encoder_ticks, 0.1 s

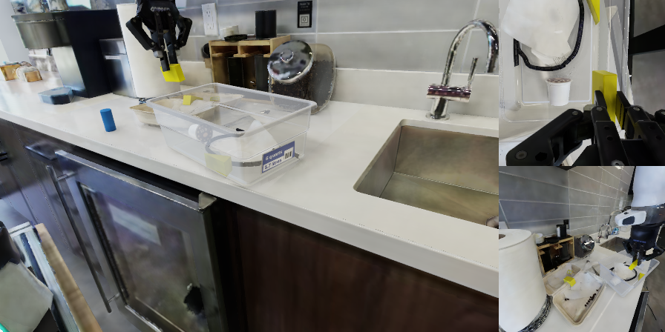R joints 2 -18 18 -134 -6 109 -68, 401 108 192, -8 -22 -97, -100 4 7, 16. Camera 79 -456 273, 60 65 -46, 71 -70 -6
2072,1841,2247,522,1983,3287,1277,16

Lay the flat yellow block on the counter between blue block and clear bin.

2113,1766,2341,435,1982,3403,1465,0
